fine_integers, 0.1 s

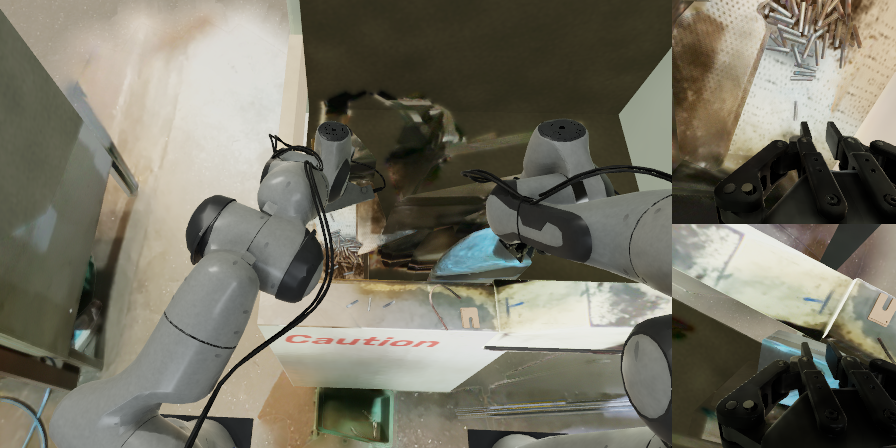R 413 -333 367, -20 -13 -97, -47 88 -2, 21. L 656 98 94, -2 6 -100, -40 91 6, 22. Camera -6 34 1321, 44 3 -90, 5 -100 -1
41336,-33260,36675,6945,-28289,1174,2143,65584,9839,9374,6402,-30629,-934,2238

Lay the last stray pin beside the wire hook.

41333,-33248,36679,6945,-28291,1185,2156,67147,9081,6657,6429,-30495,-759,2225
